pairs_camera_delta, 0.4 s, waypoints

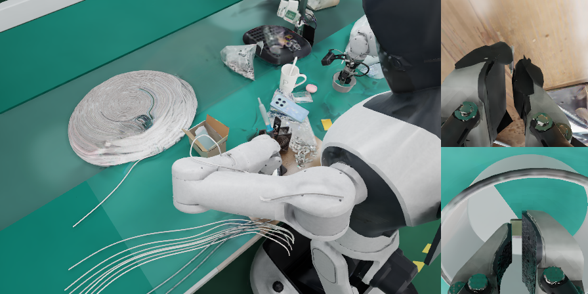R 574 -305 1502, -5 52 85, 60 -67 44, 6. L 140 157 1186, 0 55 83, -34 -78 52, 1. Camera 1106, 0 -56 -83

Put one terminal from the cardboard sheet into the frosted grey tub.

R: position x=+1 y=+1 z=+0 rotation rx=+0.0 ry=+0.1 rz=-0.1 grip=-6 | L: position x=+2 y=+11 z=+12 rotation rx=-0.2 ry=-0.1 rz=-0.2 grip=-1
